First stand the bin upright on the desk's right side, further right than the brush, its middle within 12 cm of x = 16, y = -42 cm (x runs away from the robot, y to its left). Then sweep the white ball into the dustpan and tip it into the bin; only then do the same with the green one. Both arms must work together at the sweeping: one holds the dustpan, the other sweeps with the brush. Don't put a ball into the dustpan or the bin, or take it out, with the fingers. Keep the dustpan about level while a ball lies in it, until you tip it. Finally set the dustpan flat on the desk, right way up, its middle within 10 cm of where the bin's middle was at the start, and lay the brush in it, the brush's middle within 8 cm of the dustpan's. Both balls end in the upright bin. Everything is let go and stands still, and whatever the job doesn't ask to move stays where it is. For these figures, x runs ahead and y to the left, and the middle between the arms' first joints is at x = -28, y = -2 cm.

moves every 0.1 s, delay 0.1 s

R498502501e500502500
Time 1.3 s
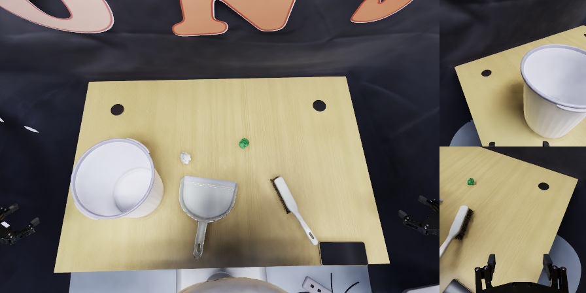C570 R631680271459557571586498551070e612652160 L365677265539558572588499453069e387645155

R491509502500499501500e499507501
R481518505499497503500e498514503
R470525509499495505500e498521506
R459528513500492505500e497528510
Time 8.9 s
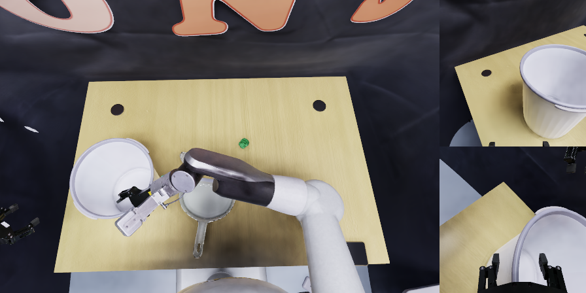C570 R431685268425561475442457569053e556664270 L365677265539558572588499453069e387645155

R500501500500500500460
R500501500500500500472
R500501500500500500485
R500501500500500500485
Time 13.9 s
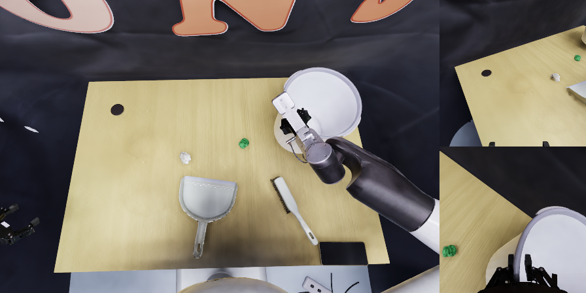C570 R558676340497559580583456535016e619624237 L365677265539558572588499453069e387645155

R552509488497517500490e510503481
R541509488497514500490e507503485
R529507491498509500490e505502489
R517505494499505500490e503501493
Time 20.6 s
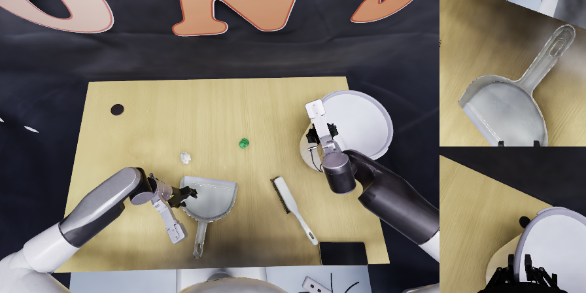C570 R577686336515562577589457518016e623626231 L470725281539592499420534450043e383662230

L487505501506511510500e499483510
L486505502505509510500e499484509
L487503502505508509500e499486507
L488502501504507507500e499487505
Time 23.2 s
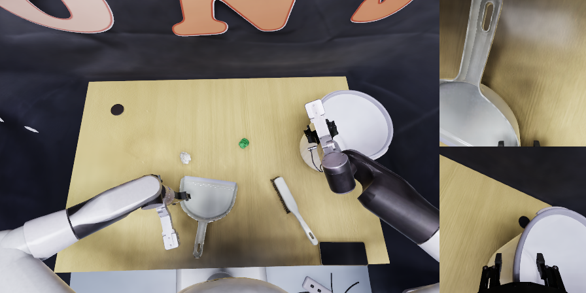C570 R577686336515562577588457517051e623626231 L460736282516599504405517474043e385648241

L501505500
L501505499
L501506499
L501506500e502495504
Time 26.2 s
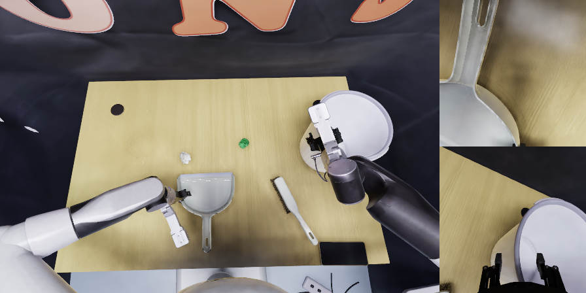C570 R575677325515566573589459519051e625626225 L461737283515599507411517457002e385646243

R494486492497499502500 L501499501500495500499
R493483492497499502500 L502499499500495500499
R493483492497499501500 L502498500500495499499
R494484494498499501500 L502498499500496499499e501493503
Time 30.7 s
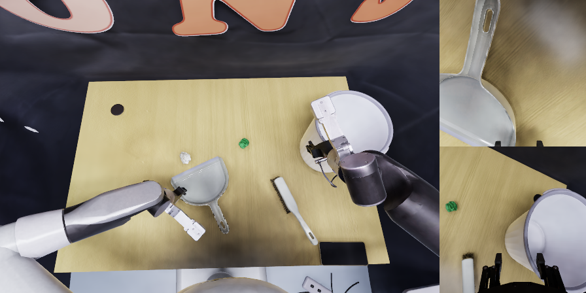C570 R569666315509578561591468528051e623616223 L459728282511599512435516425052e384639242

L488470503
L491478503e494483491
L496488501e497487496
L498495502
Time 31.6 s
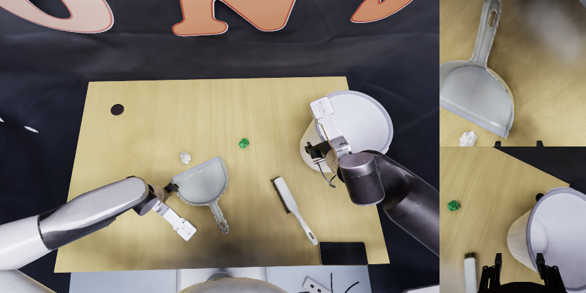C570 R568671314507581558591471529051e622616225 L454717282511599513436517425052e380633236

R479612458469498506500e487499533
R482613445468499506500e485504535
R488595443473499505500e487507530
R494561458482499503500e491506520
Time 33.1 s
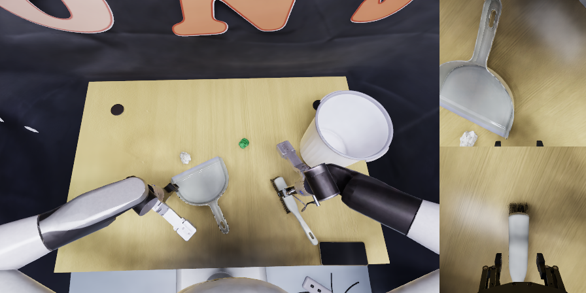C570 R558722289495599512592499540053e616618240 L454717282511599513436517425052e380633236

R500511500499499500507
R500510500e505519500
R500511501e506523499
R500513499
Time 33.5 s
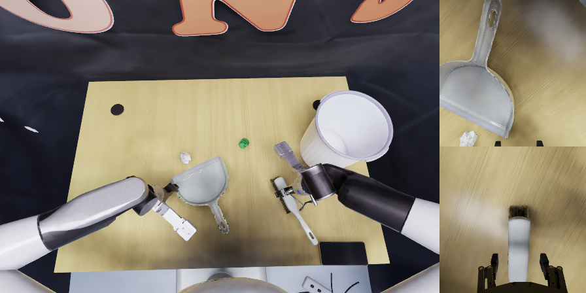C570 R558726290496599512591499541061e616621242 L454717282511599513436517425052e380633236

R500511499
R500506501
R499505501e504514498
R499506502e504516497
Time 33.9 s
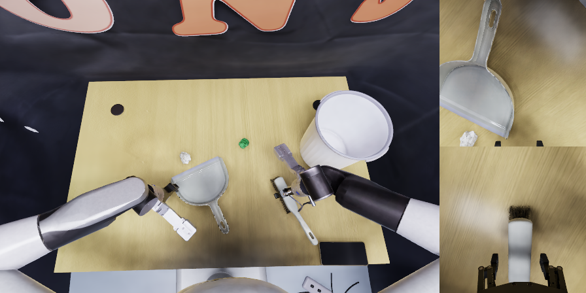C570 R558730290495599511591500541061e616625242 L454717282511599513436517425052e380633236

R500508499
R501507499
R500505501
R500504501
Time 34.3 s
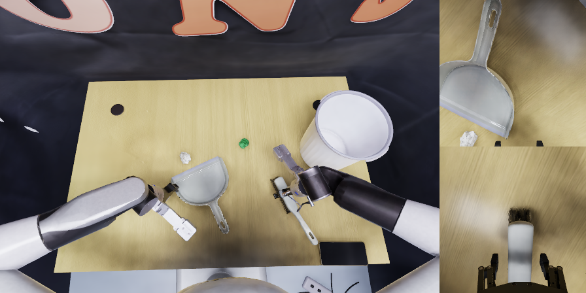C570 R558733290495599511591500540061e617629242 L454717282511599513436517425052e380633236

R500504501
R500504501
R500505501e501507500
R500505501e501508499
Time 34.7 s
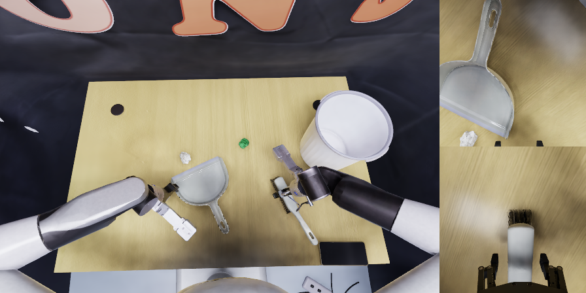C570 R557735291495599511591500540061e617630243 L454717282511599513436517425052e380633236

R500505500
R501505500
R500504501
R499504501
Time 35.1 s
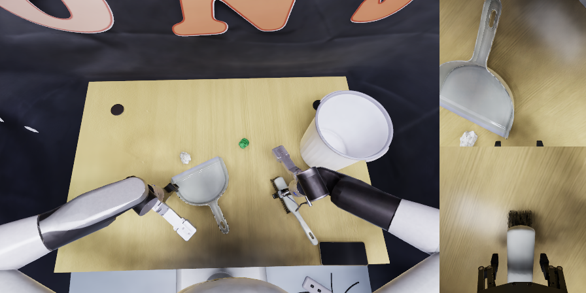C570 R558737291495599511592500540061e617632243 L454717282511599513436517425052e380633236

R500504501
R500502501
hold
hold
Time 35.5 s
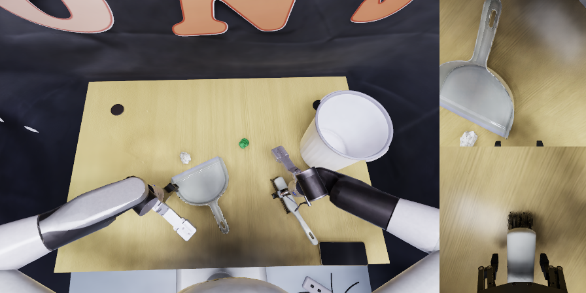C570 R557738291495599511591500540061e616632244 L454717282511599513436517425052e380633236

hold
R500500500501500500460
R500500500501500500460
R500500499500500500460
R500500499500500500465
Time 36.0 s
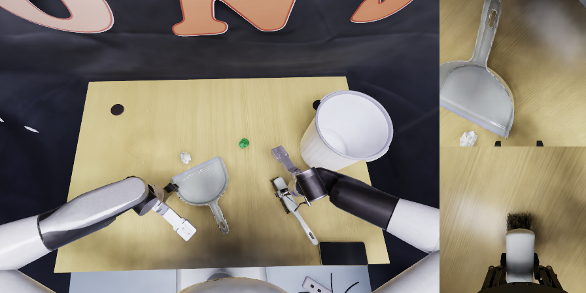C570 R557738291495599512591500540036e616632244 L454717282511599513436517425052e380633236

R500500499500500500465
R500500499500500500465
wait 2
R500491500
R500481500
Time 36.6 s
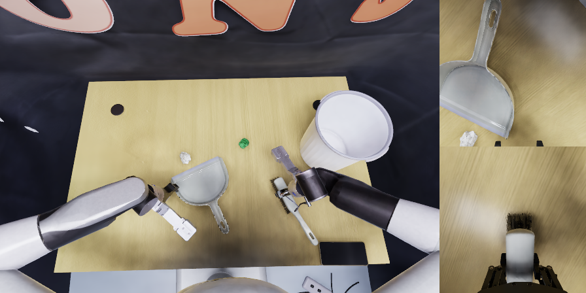C570 R557737291495599511591500540036e617632243 L454717282511599513436517425052e380633236

R500476503
R499477505
R499486504
R499494504
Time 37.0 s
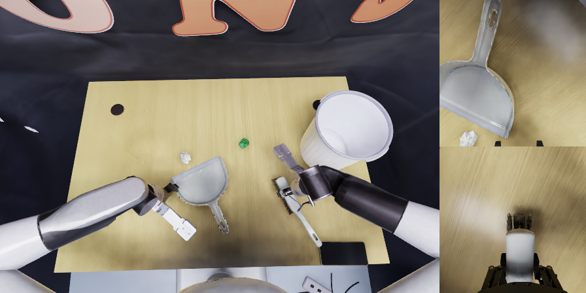C570 R557730290495599511592500540036e618630241 L454717282511599513436517425052e380633236

R500498502
R500498502
R500498502
R500498502
R500498502
R500499501
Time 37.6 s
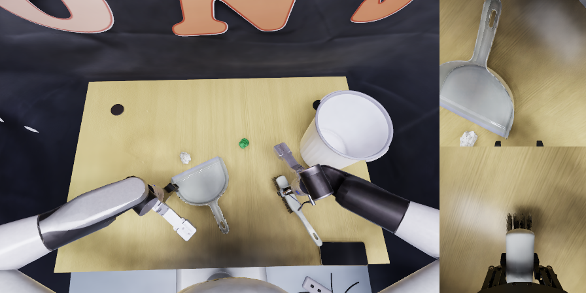C570 R558729291495599512591500540036e618630241 L454717282511599513436517425052e380633236

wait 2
R496498509502501500490e497500505
R486494532507503500490e490502516
R470488560514506502490e480506530
R450482578518510505490e469511540
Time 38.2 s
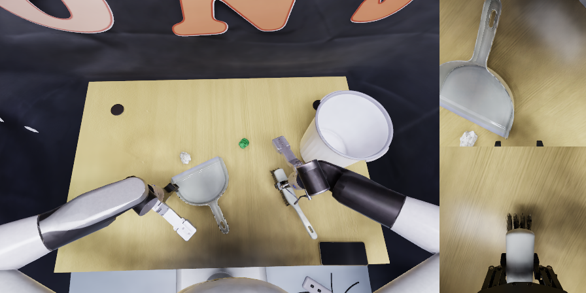C570 R554727301495598520593497537036e615631245 L454717282511599513436517425052e380633236

R429476582519513509490e459519546
R412472575517516514490e450527546
R403474559512519519490e444534541
R404480540506522522490e441538533
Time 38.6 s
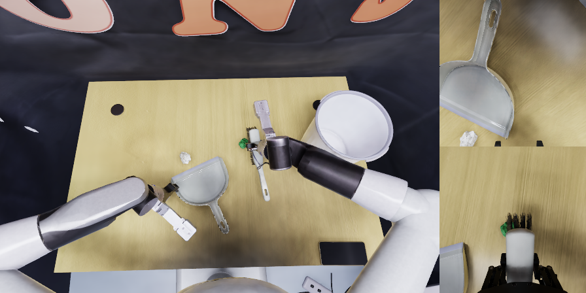C570 R520713337487586550599509510036e595640263 L454717282511599513436517425052e380633236

R413489521499523522490e442539523
R428497506493520520490e448536514
R446503497491516516490e459529507
R468505495493510510490e475519502
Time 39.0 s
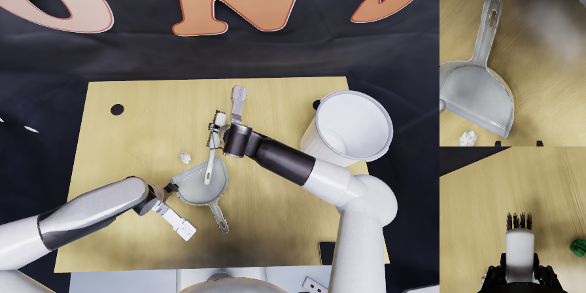C570 R494709344480583552593533482036e578651271 L454717282511599513436517425052e380633236

R486505496496504504490e490509500
R497504498
R499502499
R499502498
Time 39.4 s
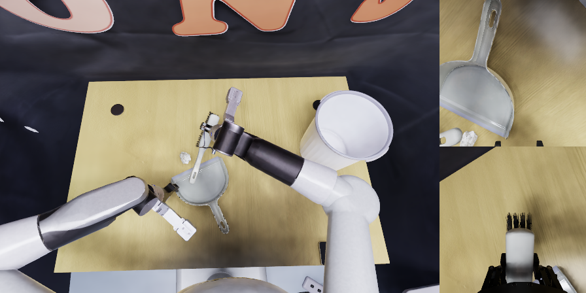C570 R488710343479584549589537475036e572655271 L454717282511599513436517425053e380633236

R499502499
R499502499
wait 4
L501499506502502499500e500499500
L503496521509507499500e501497501
L506492539517513500500e502494502
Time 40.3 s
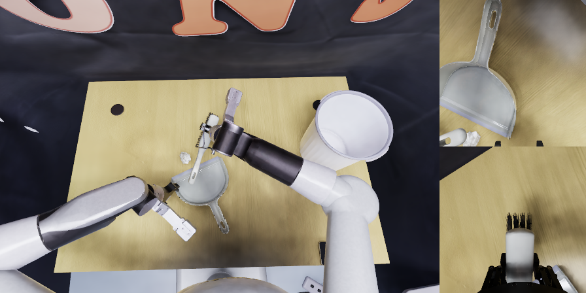C570 R488710342479584549589537475036e572656271 L455716286513597519432522430053e380632237

L512486548523519500500e503491504
L518480549525524500500e503488503
L522477543525529501500e503486503
L524477533523532502500e503485503
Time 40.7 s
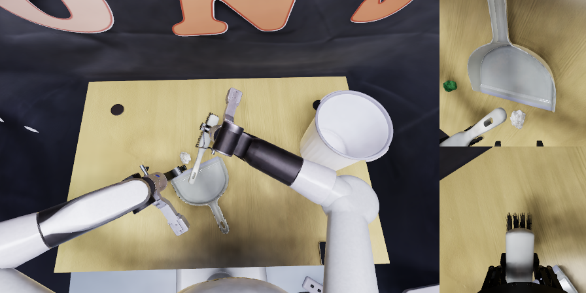C570 R488710342479584549589537475036e572656271 L462709304523587543416540464053e381628238

L523482519519532504500e503485502
L519487508514529505500e503486502
L514493500510525506500e503488502
L507497498506519505500e502491501
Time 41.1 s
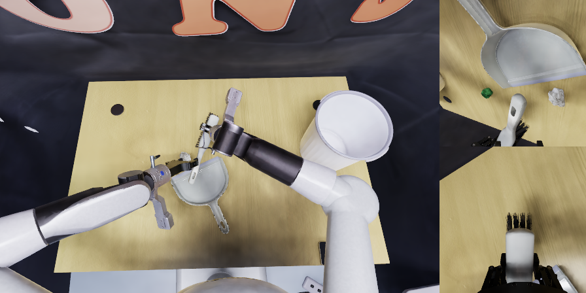C570 R488710342479584549589537475036e572656271 L472702310542576549409537521053e382623238

L503500497503511503500e501494500
L500500500501503501500e501497500
hold
hold
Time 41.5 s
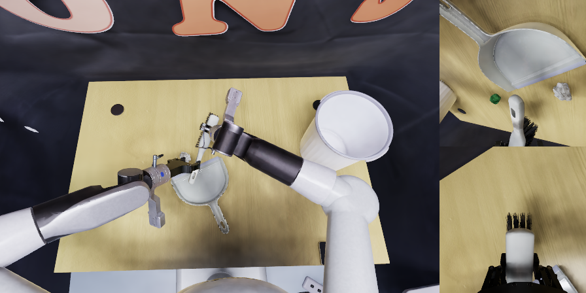C570 R488710342479584549589537475036e572656271 L473702309545576547411534530053e383621239

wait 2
L502505504500500501492
L504509506500500501492
L506511505500500500495
L505510504
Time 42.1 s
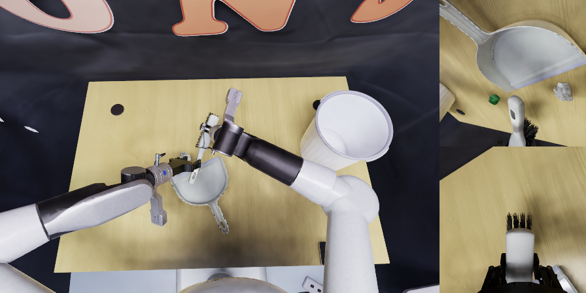C570 R488710342479584549589537475036e572656271 L474704311544576547411534530046e384621241

L504510504
L504509504
L504508503
L504507503
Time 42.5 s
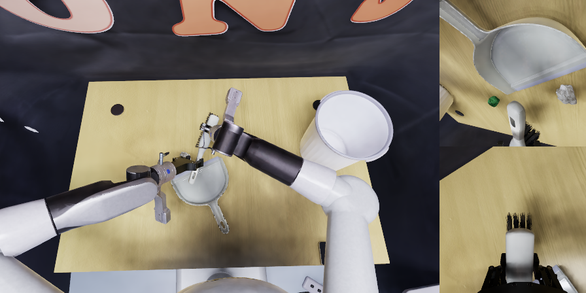C570 R488710342479584549589537475036e572656271 L476707313545576547411534530046e386622244

L504506503
L503506503
L503505503
L503504502
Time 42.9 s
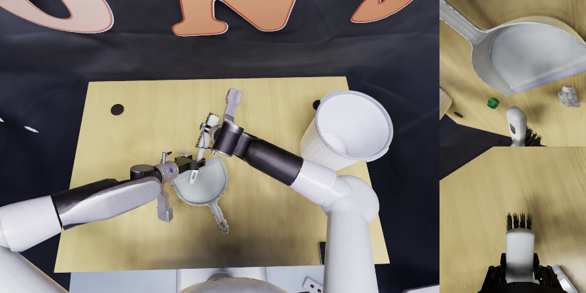C570 R488710342479584549589537475036e572656271 L477710314544576547411534530046e388623246

L503504502
L503504502
L503503503499500500500
L503503503
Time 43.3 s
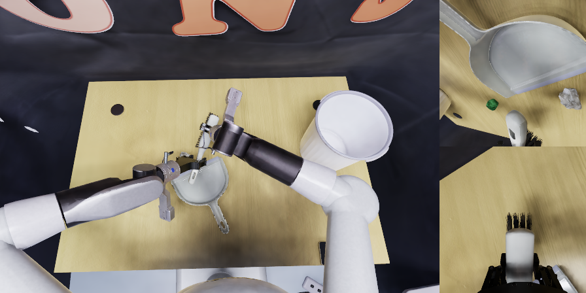C570 R488710342479584549589537475036e572656271 L478711315544577547411534530046e389623248

L503503503
L503504502
L503503502
L503503502
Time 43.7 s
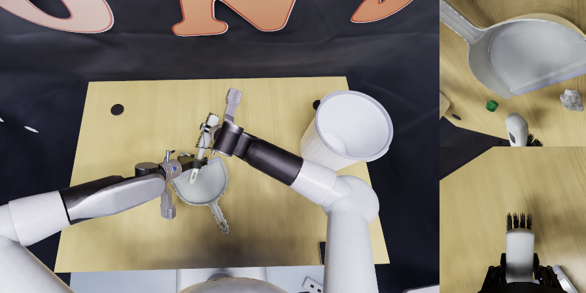C570 R488710342479584549589537475036e572656271 L479713316544577546411534530046e390624249

L503503502
L502503502
L502501501
hold
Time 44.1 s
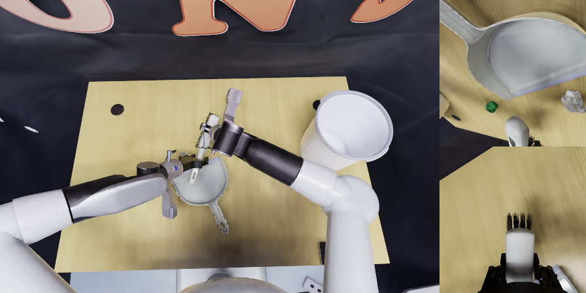C570 R488710342479584549589537475036e572656271 L479714316544577546411534530046e391624250

hold
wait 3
L500500500500499500460
L500500500500499500460
L501501499500500500468
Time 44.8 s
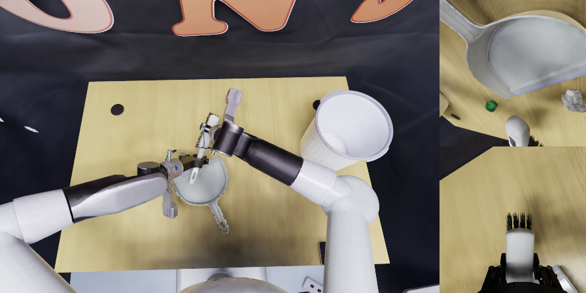C570 R488710342479584549589537475036e572656271 L479714317544577547410534529026e391624250

L501500499500501500482
L501500499500500500482
L501500499500500500482
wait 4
R500499500500500500522
R500499500500500500522
R500500500500500500518
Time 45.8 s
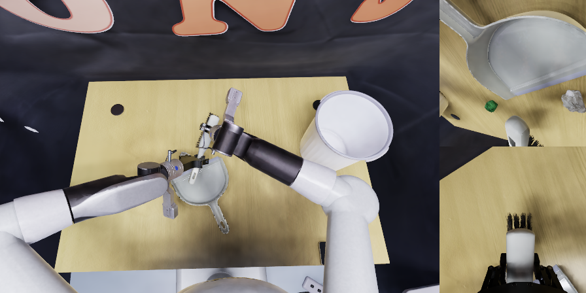C570 R488710342479584549589537475045e572656271 L480714316544577547410534529019e391624250

R500500500500500500505 L497500503
L497500503
L498500502
hold
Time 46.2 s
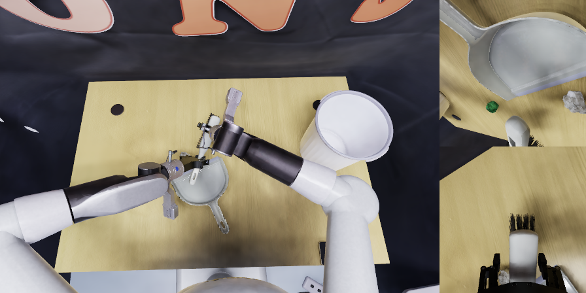C570 R488710342479584549589537475056e572655271 L480714316544577546411534529019e391624250

R502494496
R503488493
R505482491
R507479490e510504496
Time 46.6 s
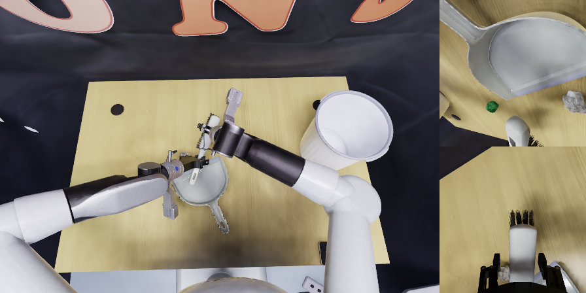C570 R489706340479585549589537475056e573655271 L480714316544577547411534529019e391624250

R506482492e508506496
R503489492
R503495496
R502498499
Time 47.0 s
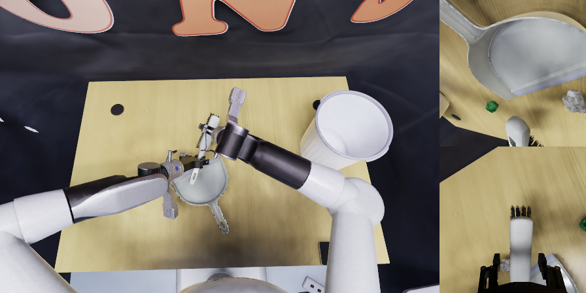C570 R490701337478584549589537475056e575656270 L480714316544577547410534529019e391624250

hold
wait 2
L500500502e500500500
L500499505501502499490e500501500
L501498509502505498490e500502500
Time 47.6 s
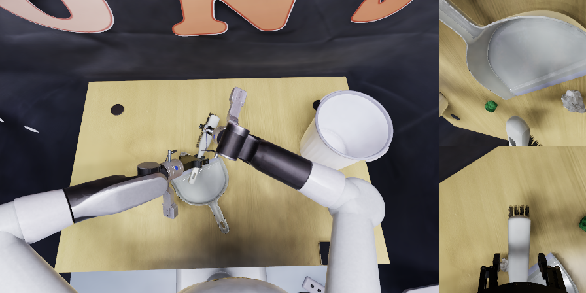C570 R491701337479584549589537475056e576656270 L479714317544577547411534530019e391625250

L500498513503507498490e500503500
L498499516503508497490e500504501
L495500517502509497490e500504501
L490502516502510498490e500505501
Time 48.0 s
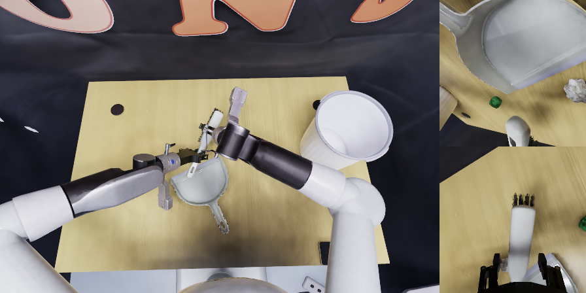C570 R491701337479584549589537475056e576656270 L479713323553573543417536542019e391626250

L487503514501511499490e500505501
L482506510499511500490e500506501
L476508508498511500490e500506501
L471510503496511500490e500507501
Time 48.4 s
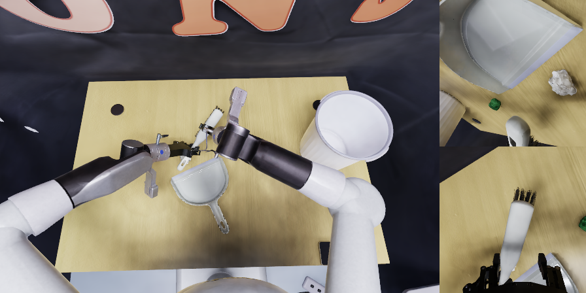C570 R491701337479584549589537475056e576656270 L473715327560572534425537555019e391628251

L466511500493509502490e500507500
L462511496491507502490e500507500
L461509494491506501490e500506500
L460509491490504502490e500506500
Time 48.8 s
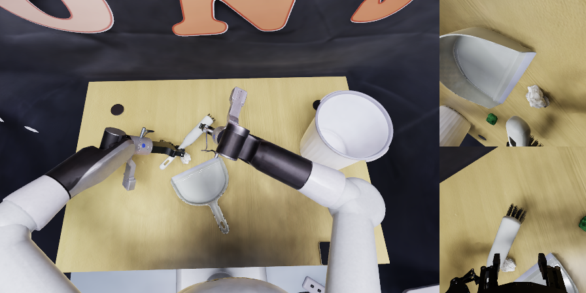C570 R491701337479584549589537475056e576656270 L459719325563576518433541561019e391631251

L460507490489502502490e500506500
L464504489489501501490e500506500
L467502490490500501490e500505500
L473500491491499500490e500504500
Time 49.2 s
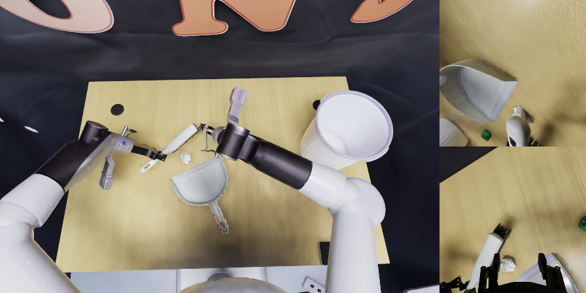C570 R491701337479584549589537475056e576656270 L443722320561579503434549556019e391633251

L479499493492498500490e500503500
L485499495494498500490e500503500
L492499497e500501500
L498499499e500500500
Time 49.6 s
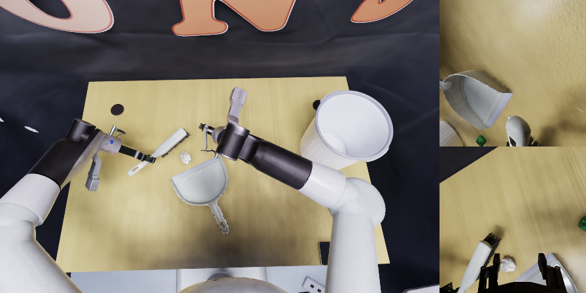C570 R491701337479584549589537475056e576656270 L434722317561579496432554550019e391634251

hold
L501498500
hold
L501499500
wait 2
R501500501e501500500
R503501503502500499500e502500499
R507502507504500498500e502501499
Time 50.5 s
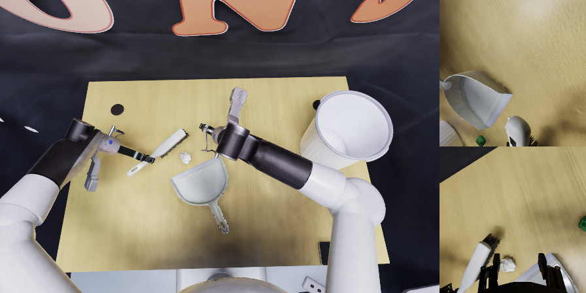C570 R491700337479584550589537475056e576656270 L434722317561579496432554550019e391634251

R511503509505501496500e503501499
R514505511506501495500e503501499
R516506514507501494500e504501498
R520505516509501492500e505501498
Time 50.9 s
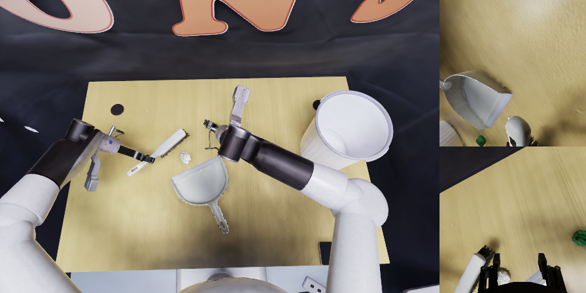C570 R496700342484580557591534477056e578656270 L434722317561579496432555550019e391634251

R523504518510501491500e506501498
R525503518511501491500e507501497
R526502519513501490500e508501497
R527501519513500488500e508501497
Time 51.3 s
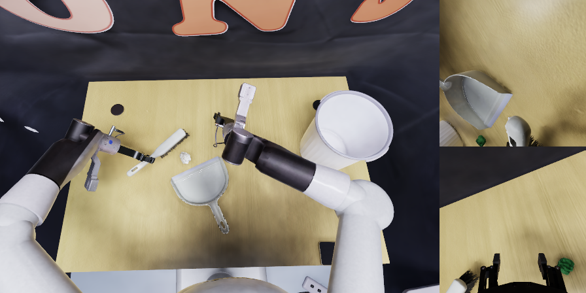C570 R505700350495571570594526480056e580656269 L434722317561579496432555550019e391634251

R527499518514499487500e508501496
R526496517515499487500e509501496
R525494515515498487500e510501496
R523492514516497486500e510501495
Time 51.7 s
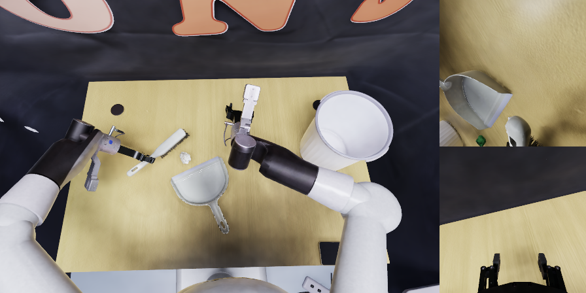C570 R516697359506553585598512486056e584656267 L434722317561579496432555550019e391634251

R522491512516496485500e511501495
R517491508516494484500e511501494
R514489505516494484500e511501494
R510490502516493483500e511501494
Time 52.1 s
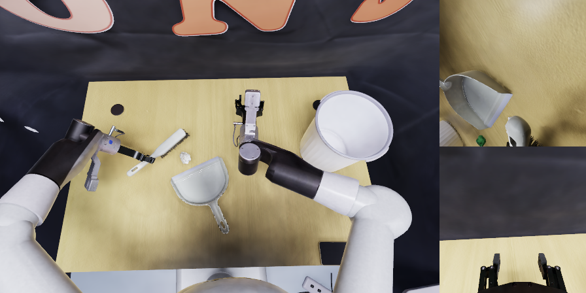C570 R524690364509527596600493493056e588656265 L434722317561579496432555550019e391634251

R506491498516491483500e511500494
R502494494515490483500e512500493
R498495490514489482500e512500493
R494497486514488482500e512500492
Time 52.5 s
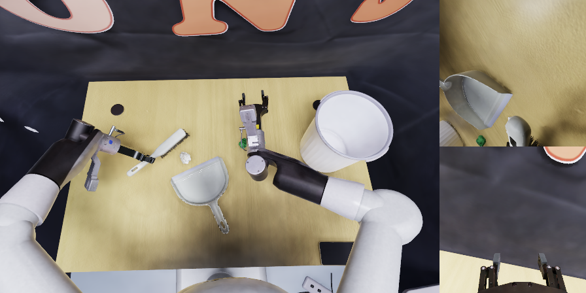C570 R525684363498501600595469502056e593655263 L434722317561579496432555550019e391634251

R491501482514487483500e512500492
R488506477512487483500e511500492
R485510473511486482500e511500492
R483513469511485482500e511500492
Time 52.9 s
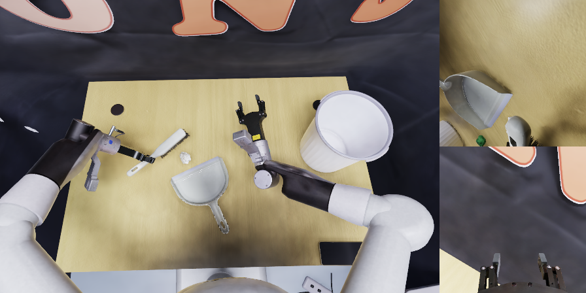C570 R520682355477483596583445510056e597655260 L434722317561579496432555550019e391634251

R484518465510484483500e511500491
R484522461509484484500e511499491
R485525458508484484500e511499491
R485528455507483484500e511499491
